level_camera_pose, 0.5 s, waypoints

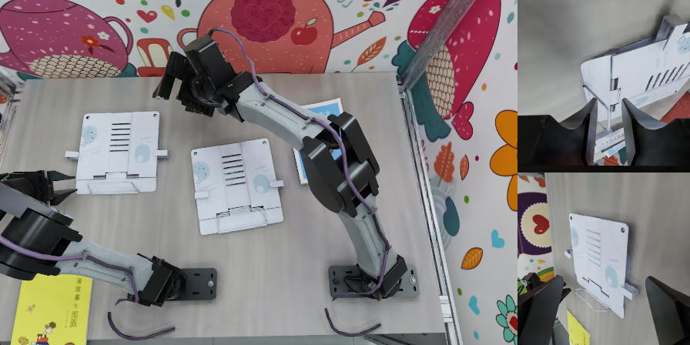R -209 673 437, -70 57 44, 66 75 7, 87. L -468 753 250, 11 89 44, -3 -44 90, 26. Camera 810, -1 94 35, 100 1 0
R448668359430557544566575507087 L383688312511589544497456590026

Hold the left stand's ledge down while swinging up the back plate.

R434675352422549538555583505087
